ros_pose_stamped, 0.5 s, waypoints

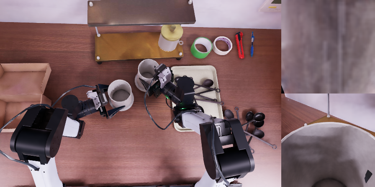R 462 -73 114, 69 68 -25, 70 -72 0, 83. L 368 47 98, 36 -93 -3, -93 -36 -3, 84. Camera 150 2 864, 29 -5 -96, -1 -100 5
right_pose: {position: {x: 0.4615, y: -0.0733, z: 0.1136}, orientation: {x: -0.733, y: -0.297, z: -0.567, w: 0.232}}
right_gripper: {position: 0.0829}
left_pose: {position: {x: 0.3678, y: 0.0472, z: 0.0981}, orientation: {x: 0.586, y: -0.417, z: 0.579, w: 0.385}}
left_gripper: {position: 0.0839}

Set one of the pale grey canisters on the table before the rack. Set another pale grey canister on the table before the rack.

right_pose: {position: {x: 0.4485, y: -0.0707, z: 0.1000}, orientation: {x: -0.716, y: -0.331, z: -0.557, w: 0.260}}
right_gripper: {position: 0.0698}
left_pose: {position: {x: 0.3190, y: 0.0217, z: 0.0695}, orientation: {x: 0.546, y: -0.478, z: 0.517, w: 0.455}}
left_gripper: {position: 0.0701}
